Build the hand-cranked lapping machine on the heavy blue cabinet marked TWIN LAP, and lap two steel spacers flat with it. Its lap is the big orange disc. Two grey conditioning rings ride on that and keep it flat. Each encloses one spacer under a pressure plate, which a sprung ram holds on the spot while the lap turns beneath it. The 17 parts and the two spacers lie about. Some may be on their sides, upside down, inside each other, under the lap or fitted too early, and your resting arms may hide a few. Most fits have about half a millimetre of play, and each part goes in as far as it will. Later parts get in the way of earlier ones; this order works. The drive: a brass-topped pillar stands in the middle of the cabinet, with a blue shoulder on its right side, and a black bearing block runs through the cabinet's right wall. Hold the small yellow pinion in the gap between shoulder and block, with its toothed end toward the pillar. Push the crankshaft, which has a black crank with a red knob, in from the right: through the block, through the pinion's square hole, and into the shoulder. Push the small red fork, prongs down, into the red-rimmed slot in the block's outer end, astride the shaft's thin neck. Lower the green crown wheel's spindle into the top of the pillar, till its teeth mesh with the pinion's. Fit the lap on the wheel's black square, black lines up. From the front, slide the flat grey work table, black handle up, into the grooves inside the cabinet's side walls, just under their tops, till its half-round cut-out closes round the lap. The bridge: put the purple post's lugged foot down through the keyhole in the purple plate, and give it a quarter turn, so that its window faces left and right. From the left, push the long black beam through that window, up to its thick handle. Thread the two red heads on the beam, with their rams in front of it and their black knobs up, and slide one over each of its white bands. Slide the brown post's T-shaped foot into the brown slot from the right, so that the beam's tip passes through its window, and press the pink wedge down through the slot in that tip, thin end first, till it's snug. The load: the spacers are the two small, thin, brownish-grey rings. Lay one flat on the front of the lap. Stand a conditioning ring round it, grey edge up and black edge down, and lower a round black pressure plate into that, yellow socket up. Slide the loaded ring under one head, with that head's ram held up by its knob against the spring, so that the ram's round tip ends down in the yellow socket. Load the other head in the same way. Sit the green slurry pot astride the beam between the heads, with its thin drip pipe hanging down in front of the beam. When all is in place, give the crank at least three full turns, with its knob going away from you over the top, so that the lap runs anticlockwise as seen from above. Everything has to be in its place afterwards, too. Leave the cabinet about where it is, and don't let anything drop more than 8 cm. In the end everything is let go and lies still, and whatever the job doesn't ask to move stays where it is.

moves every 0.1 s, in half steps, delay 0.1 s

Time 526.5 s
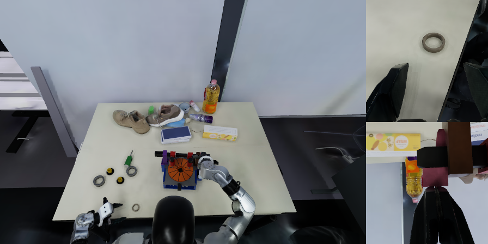C549 R533700375503557582400498506000e565683307 L440740317577549540545502411059e421701260

R504486494498500498514 L523516512498500496500
R507474489498500500508 L533524518
R513462481500500500516 L539528517496500496500
R516452475502500502511 L541528517
R514454467502502506523 L537524513
